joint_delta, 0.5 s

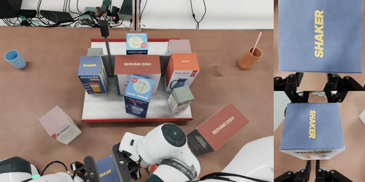R joints 61 7 23 -138 45 165 -71, 55 53 167, -19 43 -88, 91 40 0, 15. L joints -49 -40 -56 -169 -43 141 2, 7 193 155, 10 -11 -99, -91 -41 -5, 52. Camera 23 10 926, 44 -1 -90, 0 -100 2

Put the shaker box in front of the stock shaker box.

R500543523546555522456499 L562594467533495575524500
